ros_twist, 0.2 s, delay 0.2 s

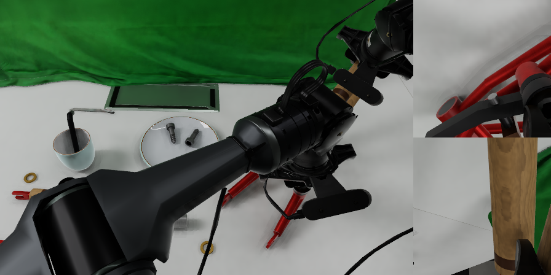R 542 -293 199, 62 -28 -73, 60 77 21, 33. L 323 -141 109, 27 -24 -93, -12 95 -28, 20. Camera 33 40 536, 67 -3 -75, 0 -100 3

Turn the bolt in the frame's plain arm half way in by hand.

right_twist: {linear: {x: 0.000, y: 0.000, z: 0.000}, angular: {x: 0.00, y: 0.00, z: 0.00}}
right_gripper: {position: 0.028}
left_twist: {linear: {x: -0.001, y: 0.002, z: 0.002}, angular: {x: -0.02, y: 0.02, z: 0.03}}
left_gripper: {position: 0.032}
